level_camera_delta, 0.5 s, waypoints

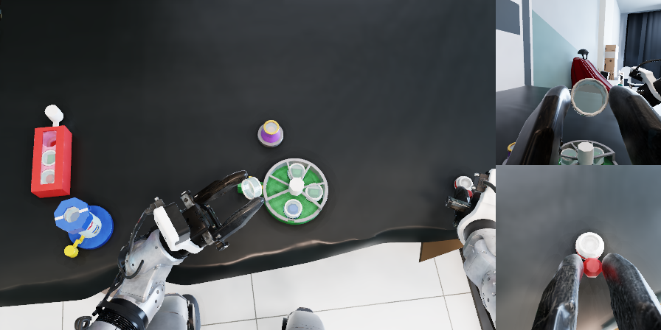R 348 684 203, 25 65 72, 94 0 -33, 13. L -2 577 177, 80 -36 48, 51 -2 -86, 27. Camera 723, 0 94 35, 100 0 0

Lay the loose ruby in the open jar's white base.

R501500500500500500495 L503496499501501498473
